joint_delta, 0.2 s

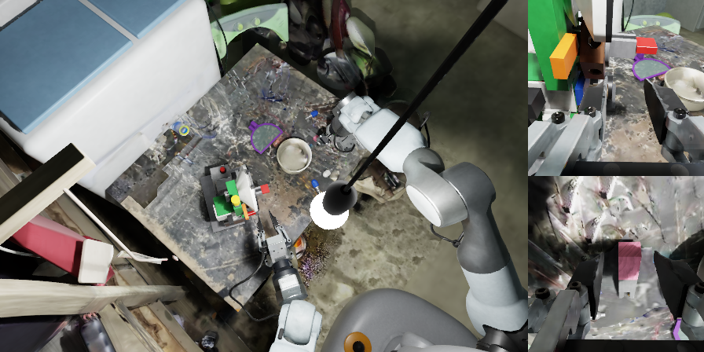R joints -112 -72 3 70 -12 37 22, 575 -520 28, 24 -7 -97, 29 96 0, 40. L joints 127 68 -88 -108 -114 -17 -33, 590 -153 191, 73 -63 -27, -64 -76 3, 29. Camera 483 17 1099, 17 -28 -94, -85 -53 0

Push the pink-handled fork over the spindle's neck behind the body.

R488505504490501498502501
